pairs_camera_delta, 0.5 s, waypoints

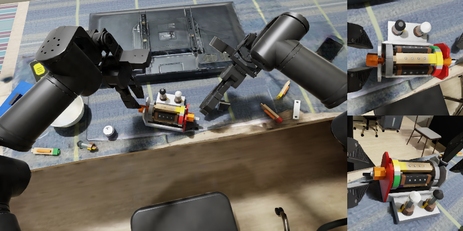R 107 -23 666, -57 73 38, 13 -37 92, 38. L -124 -51 658, 24 47 85, -18 88 -44, 35. Camera 691, 0 -39 -92

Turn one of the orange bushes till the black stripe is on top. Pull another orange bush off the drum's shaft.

R: position x=+0 y=+0 z=+0 grip=+1 | L: position x=-2 y=+3 z=+3 rotation rx=-0.2 ry=-0.4 rz=+0.0 grip=+1
